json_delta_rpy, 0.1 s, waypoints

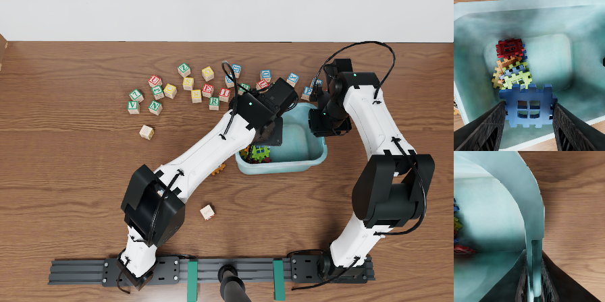R 364 -244 103, -1 1 -100, 6 -100 -1, 13. L 334 -77 154, 23 -23 -95, -10 -97 21, 49. Camera 20 37 893, 35 -2 -94, -1 -100 2

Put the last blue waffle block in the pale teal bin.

{"right": {"position": {"x": -0.1, "y": -0.4, "z": 0.5}, "rotation": {"roll": -0.2, "pitch": 0.4, "yaw": 0.0}, "grip": 0.06}, "left": {"position": {"x": -3.2, "y": 9.7, "z": 3.8}, "rotation": {"roll": 0.4, "pitch": 0.0, "yaw": 0.5}, "grip": 0.70}}
